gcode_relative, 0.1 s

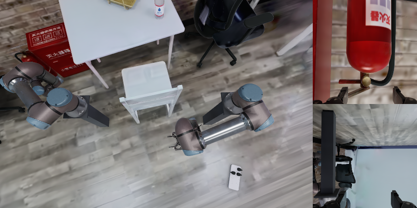R -236 -96 430, -11 99 -1, -99 -11 0, 74. L 467 1128 437, 87 50 -4, -50 87 0, 74. Camera -316 -6 1769, 28 0 -96, -2 -100 -1

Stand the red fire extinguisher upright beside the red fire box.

T1 G91 G1 X0.0 Y0.0 Z0.0 A0.0 B0.0 C0.0 S73.7
T2 G91 G1 X0.9 Y0.5 Z-0.3 A0.0 B0.0 C0.0 S74.0
